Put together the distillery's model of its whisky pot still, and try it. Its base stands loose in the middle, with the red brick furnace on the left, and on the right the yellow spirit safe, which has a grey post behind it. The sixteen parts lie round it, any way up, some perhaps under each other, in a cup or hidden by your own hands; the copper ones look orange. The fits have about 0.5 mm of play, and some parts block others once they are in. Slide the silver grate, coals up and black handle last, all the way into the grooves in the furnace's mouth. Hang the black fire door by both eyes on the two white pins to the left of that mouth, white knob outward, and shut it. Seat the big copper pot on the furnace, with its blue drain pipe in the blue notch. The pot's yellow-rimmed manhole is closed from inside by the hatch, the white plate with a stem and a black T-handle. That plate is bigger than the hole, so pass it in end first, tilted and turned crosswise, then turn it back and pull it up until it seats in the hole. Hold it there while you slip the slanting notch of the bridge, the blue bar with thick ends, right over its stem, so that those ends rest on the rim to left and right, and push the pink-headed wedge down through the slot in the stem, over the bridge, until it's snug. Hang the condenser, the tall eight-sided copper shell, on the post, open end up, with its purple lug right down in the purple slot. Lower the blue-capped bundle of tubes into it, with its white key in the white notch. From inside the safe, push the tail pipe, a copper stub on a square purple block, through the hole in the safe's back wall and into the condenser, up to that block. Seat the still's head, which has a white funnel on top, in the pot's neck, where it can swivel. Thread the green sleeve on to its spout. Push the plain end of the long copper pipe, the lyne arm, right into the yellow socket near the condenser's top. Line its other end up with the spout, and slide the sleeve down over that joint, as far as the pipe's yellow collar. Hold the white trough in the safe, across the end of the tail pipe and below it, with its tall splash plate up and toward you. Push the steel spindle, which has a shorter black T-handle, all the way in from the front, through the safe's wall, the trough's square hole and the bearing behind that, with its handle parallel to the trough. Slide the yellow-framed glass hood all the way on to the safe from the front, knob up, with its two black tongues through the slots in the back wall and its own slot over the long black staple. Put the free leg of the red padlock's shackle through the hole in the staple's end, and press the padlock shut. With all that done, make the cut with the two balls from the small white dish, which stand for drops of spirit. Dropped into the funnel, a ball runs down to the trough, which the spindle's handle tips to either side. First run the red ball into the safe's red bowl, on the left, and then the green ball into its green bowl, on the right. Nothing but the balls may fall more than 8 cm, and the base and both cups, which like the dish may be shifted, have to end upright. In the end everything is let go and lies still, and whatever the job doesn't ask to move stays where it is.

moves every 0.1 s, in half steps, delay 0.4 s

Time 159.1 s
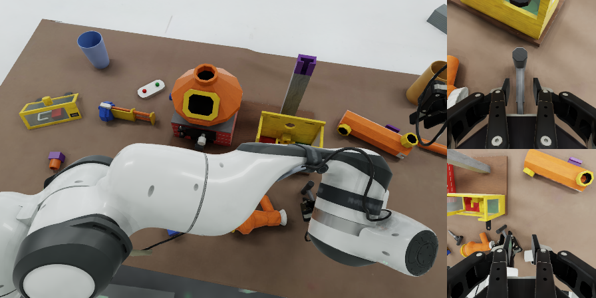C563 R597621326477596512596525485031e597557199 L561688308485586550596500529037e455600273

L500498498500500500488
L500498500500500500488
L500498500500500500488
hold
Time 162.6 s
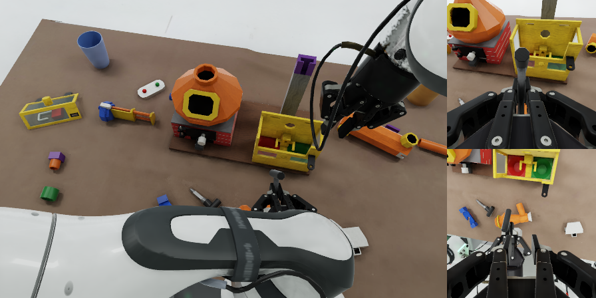C563 R548612314479597493597521490031e591557204 L529652304496552585600506500012e424565248

R403482489487502496500 L410466498528514507490
R403484491489502496500 L414470499526512508490
R404494489487502496500 L423478504522510508490
R406504489487502496500 L432484504519510507490
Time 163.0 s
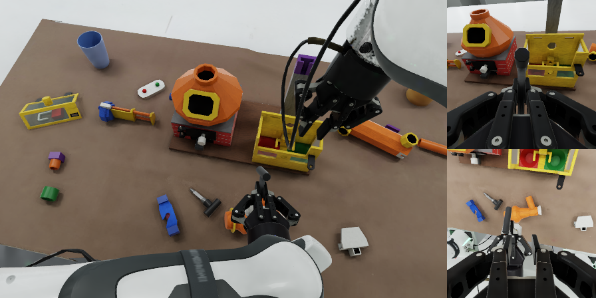C563 R537610311479597489598520491031e589558208 L520646303500542591599509496012e415561236

R425510491489502496500 L446492506515508505490
R437528491489502496500 L460498505509508503490
R452538491491502496500 L470502505504506501490
R462540491491502496500 L479502506
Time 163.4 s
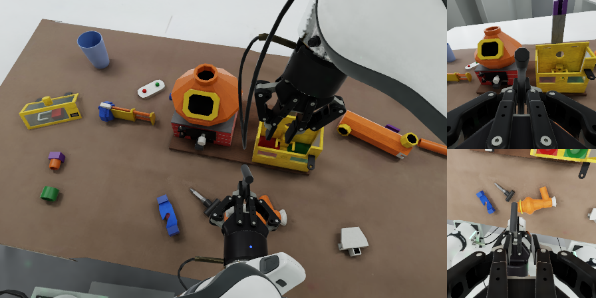C563 R522608308480597483598519491031e587559214 L511642301503532595599513493012e408560224

R472540493493504495500 L481504506
R481540493497504496500 L483504505
R485538495497506496500 L483504505
R489536496499506496500 L484502503
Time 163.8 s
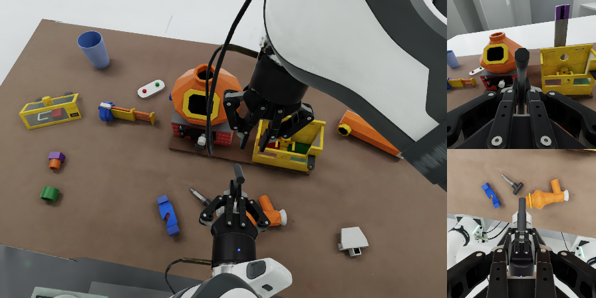C563 R513611305481596477598518492031e585561220 L508641301504528596598515492012e405561219

R489534496502506498500 L488498500
R489532496502506498500 L493496497
R491532496502506498500 L498498498
R493530493502506498500
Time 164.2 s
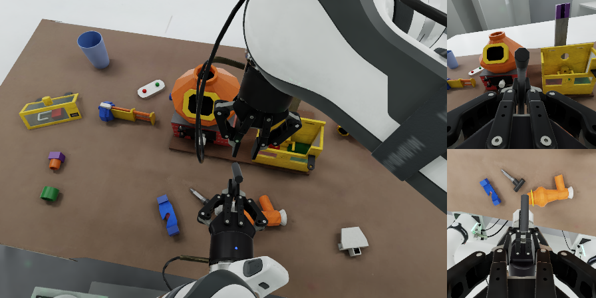C563 R510616304482595474598517493031e584562222 L507642302505528596598516491012e404561218

R493528493502506498500 L502504502
R493522495502506498500 L504504501
R493518497502506498500 L504504501
R493514497504506499500 L504504501
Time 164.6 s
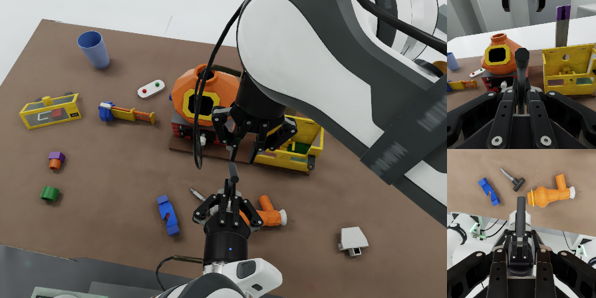C563 R509619303483595473598516493031e584562222 L505641302506527596598516490012e402561215

R494512499504506499500 L504504501
R496512499504506499500 L504504501
R495510497504506497500 L504504501
R497508494502506498500 L504504501
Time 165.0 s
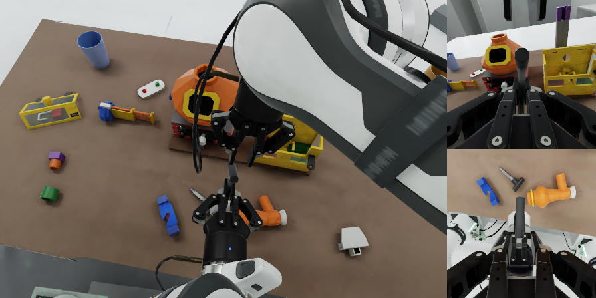C563 R509621303483595473598516493031e583562222 L505641302506526596598516490012e402561215

R501504494 L504504501
R503500495 L504504501
R506498497 L504504501
R506496499 L504504501
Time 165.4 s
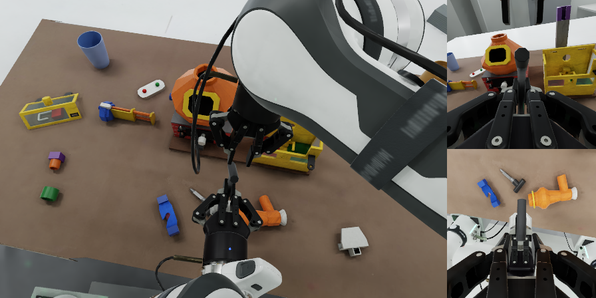C563 R508622303482595473598516492031e583562222 L505641302506526596598516490012e402561215

R504498499 L504504501
R504500501 L504504501
R505502503 L502504502
R503502504
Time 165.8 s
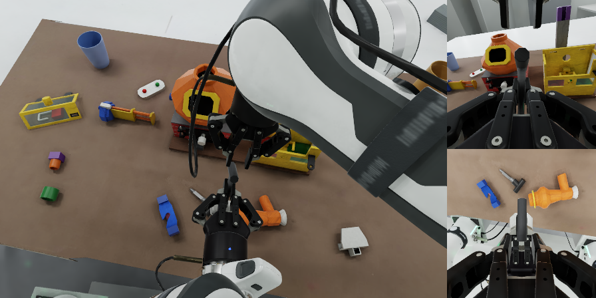C563 R508622303483595474598515490031e583562221 L505641302506526596598515490012e402561215

R503502504
R503500504
R503500504
L498496500
